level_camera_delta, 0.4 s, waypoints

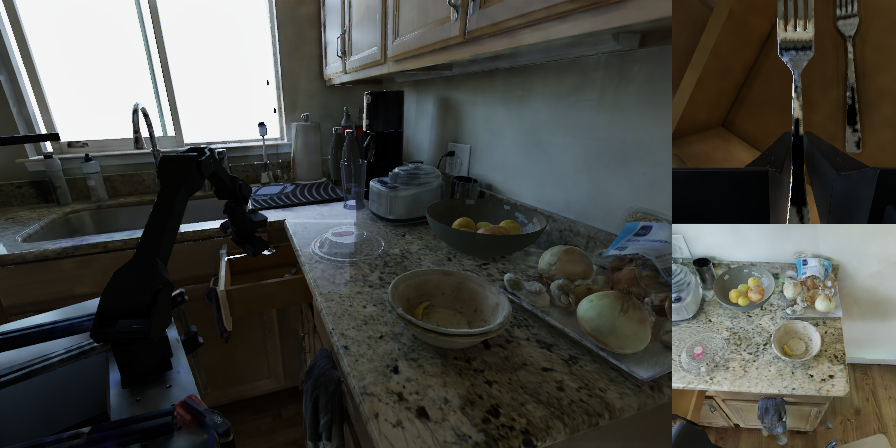R -290 442 929, 3 95 33, 72 21 -66, 7. Camera 397, -1 36 93, 100 3 0

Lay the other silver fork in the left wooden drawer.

R535576521514500488493
